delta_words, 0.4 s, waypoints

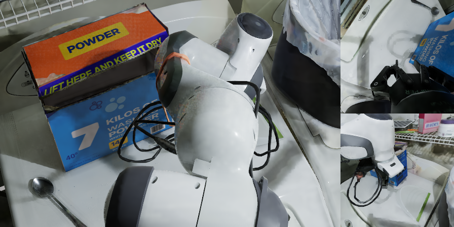R 40 1104 757, -29 96 3, -80 -26 54, 59. Camera 1234, -1 81 58, 100 1 0

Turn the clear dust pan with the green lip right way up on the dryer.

R right 13 down 31 away 29 tipnear 4 cw 19 tipleft 2 open 1
